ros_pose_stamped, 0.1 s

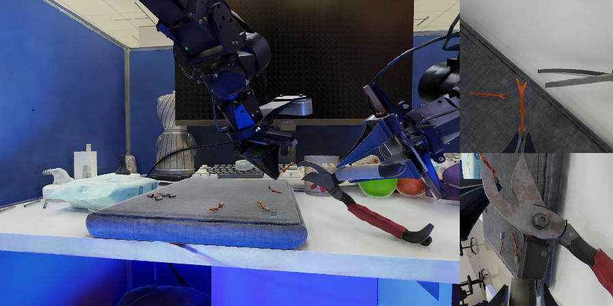R 358 -174 85, 24 81 -53, -4 -54 -84, 20. L 440 -80 74, 39 -46 -80, -84 -54 -11, 4. Camera -35 -12 121, 100 1 -3, 1 -100 0
right_pose: {position: {x: 0.3580, y: -0.1738, z: 0.0854}, orientation: {x: -0.871, y: 0.074, z: -0.097, w: 0.476}}
right_gripper: {position: 0.0195}
left_pose: {position: {x: 0.4399, y: -0.0804, z: 0.0741}, orientation: {x: 0.823, y: -0.470, z: 0.300, w: 0.106}}
left_gripper: {position: 0.0037}

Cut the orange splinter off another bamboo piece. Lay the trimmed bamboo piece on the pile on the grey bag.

right_pose: {position: {x: 0.3617, y: -0.1705, z: 0.0937}, orientation: {x: -0.861, y: 0.056, z: -0.112, w: 0.492}}
right_gripper: {position: 0.0000}
left_pose: {position: {x: 0.4406, y: -0.0855, z: 0.0826}, orientation: {x: 0.819, y: -0.470, z: 0.309, w: 0.115}}
left_gripper: {position: 0.0000}
